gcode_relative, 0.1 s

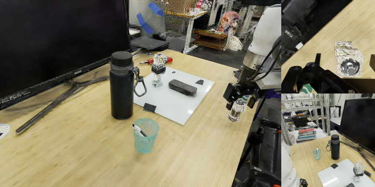R 289 -70 54, 0 0 -100, 71 71 0, 85. Camera 306 589 454, 44 -71 -55, -83 -56 5

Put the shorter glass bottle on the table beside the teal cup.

G91 G1 X0.1 Y-0.1 Z-0.3 A0.0 B0.0 C0.0 S44.1
